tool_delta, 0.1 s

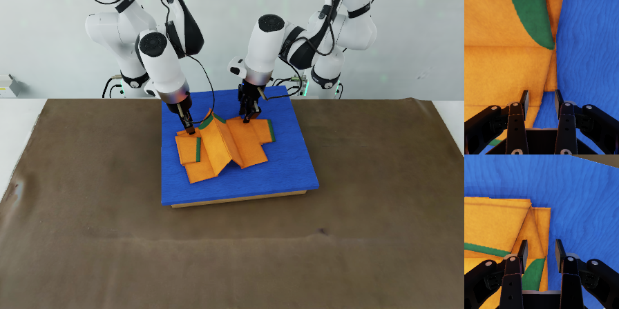R -126 775 651, 16 99 6, -34 0 94, 38. L 59 776 704, -15 99 -6, -34 0 94, 38. Camera 884, 2 82 57, 100 -2 0

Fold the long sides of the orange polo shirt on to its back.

R500500500500500500462 L501501500500500501462
